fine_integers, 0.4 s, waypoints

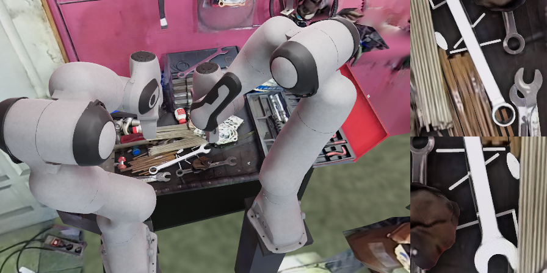R 298 -84 151, -4 3 -100, 100 4 -3, 76. L 301 99 228, -5 4 -100, -98 18 6, 51. Camera -516 121 1202, 59 -15 -79, -25 -97 0
29847,-8394,15100,-21407,-22361,46,7620,30127,9864,22766,19958,-24010,-955,5054

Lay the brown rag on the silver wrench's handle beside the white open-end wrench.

28780,-8536,15500,-21456,-22413,153,7800,30156,9834,22710,19946,-23963,-971,5171
